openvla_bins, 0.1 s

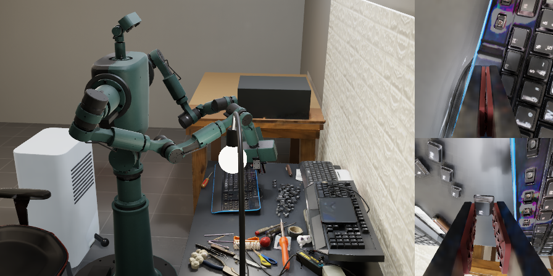R 218 127 1910, 29 70 65, -94 7 34, 11. L 188 109 2028, 27 96 -11, -96 26 -14, 0. Camera 839, 0 -94 -34

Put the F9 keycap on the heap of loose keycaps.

143 132 140 128 150 125 0 128 128 128 128 128 128 0
